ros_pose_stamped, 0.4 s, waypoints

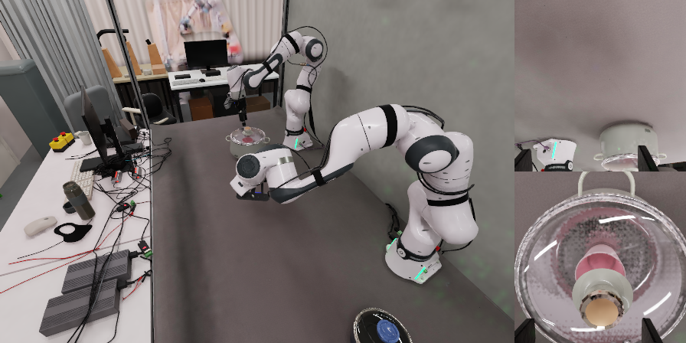R 359 -540 238, -17 9 -98, -41 -91 -1, 89. L 506 103 295, -31 -64 -71, 90 -43 -1, 88. Camera 778 856 950, -27 -75 -61, -94 34 0
right_pose: {position: {x: 0.3589, y: -0.5405, z: 0.2382}, orientation: {x: -0.974, y: 0.206, z: 0.090, w: 0.026}}
right_gripper: {position: 0.0886}
left_pose: {position: {x: 0.5057, y: 0.1032, z: 0.2949}, orientation: {x: 0.779, y: 0.496, z: -0.325, w: 0.201}}
left_gripper: {position: 0.0879}

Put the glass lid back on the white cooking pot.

right_pose: {position: {x: 0.3551, y: -0.5485, z: 0.2799}, orientation: {x: -0.972, y: 0.217, z: 0.086, w: 0.018}}
right_gripper: {position: 0.0882}
left_pose: {position: {x: 0.5057, y: 0.1034, z: 0.2950}, orientation: {x: 0.782, y: 0.492, z: -0.324, w: 0.204}}
left_gripper: {position: 0.0881}
